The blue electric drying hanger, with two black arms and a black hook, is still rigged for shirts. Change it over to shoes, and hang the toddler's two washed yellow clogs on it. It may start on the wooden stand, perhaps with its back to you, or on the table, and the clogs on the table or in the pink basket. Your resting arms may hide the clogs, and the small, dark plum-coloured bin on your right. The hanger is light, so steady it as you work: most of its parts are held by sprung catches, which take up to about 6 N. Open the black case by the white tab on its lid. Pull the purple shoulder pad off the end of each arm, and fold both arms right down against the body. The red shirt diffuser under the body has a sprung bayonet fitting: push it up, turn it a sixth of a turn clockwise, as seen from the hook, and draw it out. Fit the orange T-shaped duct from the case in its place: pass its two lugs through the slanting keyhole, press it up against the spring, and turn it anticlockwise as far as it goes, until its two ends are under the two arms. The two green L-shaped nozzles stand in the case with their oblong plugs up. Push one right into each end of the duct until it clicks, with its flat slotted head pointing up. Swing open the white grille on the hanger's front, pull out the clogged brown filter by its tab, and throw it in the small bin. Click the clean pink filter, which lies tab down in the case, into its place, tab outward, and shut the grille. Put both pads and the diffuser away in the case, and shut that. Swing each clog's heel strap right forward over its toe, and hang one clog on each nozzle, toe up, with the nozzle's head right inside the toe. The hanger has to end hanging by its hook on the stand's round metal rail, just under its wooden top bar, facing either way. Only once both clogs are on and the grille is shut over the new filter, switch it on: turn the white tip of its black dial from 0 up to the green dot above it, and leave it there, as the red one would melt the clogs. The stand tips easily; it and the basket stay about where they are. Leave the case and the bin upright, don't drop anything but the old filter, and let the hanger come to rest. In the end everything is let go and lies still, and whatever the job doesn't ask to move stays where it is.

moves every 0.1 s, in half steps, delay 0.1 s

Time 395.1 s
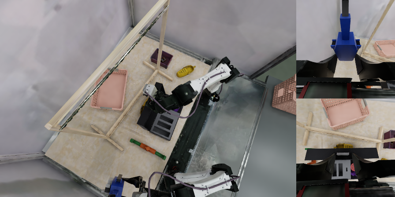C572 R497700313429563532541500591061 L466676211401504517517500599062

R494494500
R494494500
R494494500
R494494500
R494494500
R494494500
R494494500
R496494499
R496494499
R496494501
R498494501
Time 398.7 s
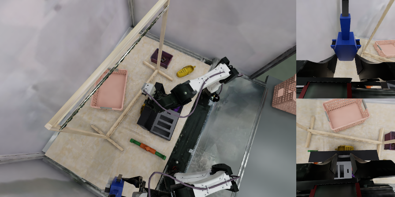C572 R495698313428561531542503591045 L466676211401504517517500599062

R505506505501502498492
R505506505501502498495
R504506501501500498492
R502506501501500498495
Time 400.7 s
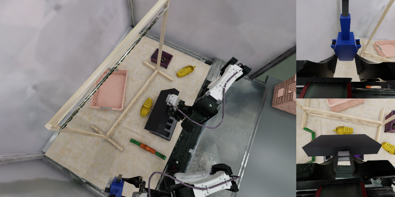C572 R528703298432567531542501591040 L466676211401504517517500599062

R565570474488500478500
R562576471488500480500
R564590468488500480500
R561600471490500480500
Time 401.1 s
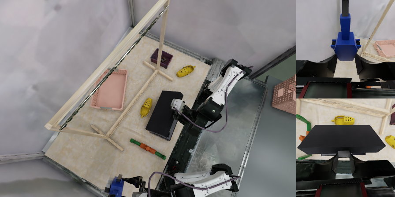C572 R535710295436571529541500591040 L466676211401504517517500599062

R544576478491500484500
R536576482492502486500
R531576483494502487500
R529572486495500489500
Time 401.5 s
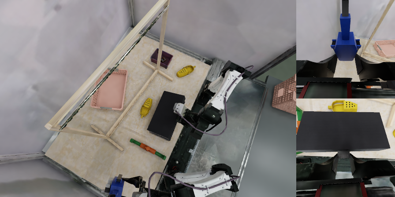C572 R541720293440575527541501591040 L466676211401504517517500599062

R524568487495500489500
R518558491495500491500
R516554491495500491500
R516552491495500491500
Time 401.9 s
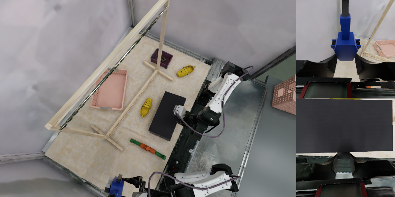C572 R544729292442577526542501591040 L466676211401504517517500599062

R515544494496500493500
R513538494496500493500
R513534494498500494500
R513534494498500492500
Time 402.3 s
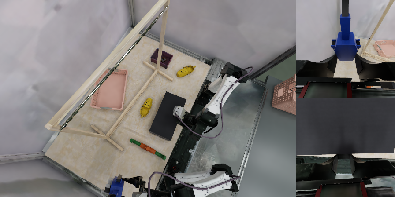C572 R544733291443578525542501591040 L466676211401504517517500599062

R513532494498500494500
R511526495498500494500
R511524495496500495500
R512524497498500494500
R511524495498500494500
R509520495
R507516496497500497500
R507516496
R507516496
R507516496
R507516496
R507516496
R507516496
R507516496
R507516496
R507516496
R507516496
R507516496
R507516496
R507516496
R507516496497500497523
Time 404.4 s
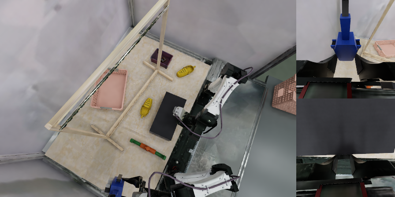C572 R545734291443578526542501591040 L466676211401504517517500599062

R507516496497500497523
R507512496499498496518
R505502496
R506498498
